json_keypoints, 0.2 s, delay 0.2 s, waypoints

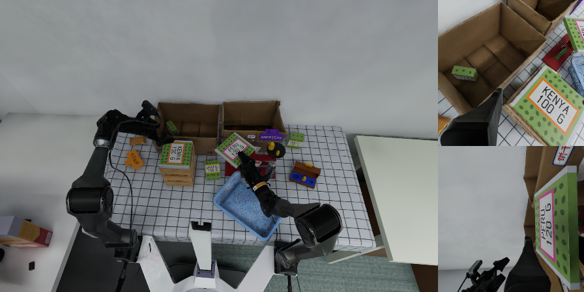R 327 -108 195, 87 50 -6, -5 -3 -100, 53. L 378 201 268, 39 -55 -74, -71 -69 14, 100. Camera -155 -40 1026, 54 3 -84, 7 -100 2
{"right": {"points": [223.6, -167.9, 202.4, 329.3, -107.1, 231.3, 325.4, -109.3, 158.7]}, "left": {"points": [331.5, 267.6, 356.7, 335.7, 159.8, 276.9, 421.1, 242.7, 260.0]}}

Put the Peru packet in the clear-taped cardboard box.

{"right": {"points": [224.2, -168.4, 199.3, 330.1, -107.7, 227.9, 325.9, -109.7, 155.3]}, "left": {"points": [332.4, 266.6, 353.9, 336.0, 159.7, 273.0, 420.8, 242.8, 255.9]}}
